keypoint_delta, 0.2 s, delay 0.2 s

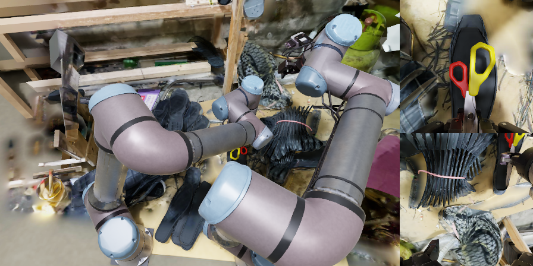R 358 620 630, 3 91 42, -100 0 8, 87. L 203 911 550, 3 100 -7, -99 4 14, 17. Camera 1001, 2 85 53, 100 -2 0

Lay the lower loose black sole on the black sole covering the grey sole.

R500500500504500500496500500 L501529498518499498483500503
